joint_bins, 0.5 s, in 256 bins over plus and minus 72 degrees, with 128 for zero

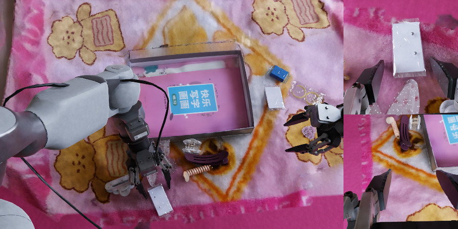R joints 16 26 -78 93 41 -4 -48, 411 -160 166, 0 62 -79, 100 0 0, 60. L joints -1 -60 77 -61 -14 -43 71, 319 134 10, -56 -27 -79, -43 90 -1, 57. Camera 94 94 1064, 38 1 -93, 2 -100 0

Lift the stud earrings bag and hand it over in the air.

128 128 128 128 128 128 128 152 128 129 128 127 128 128 128 4
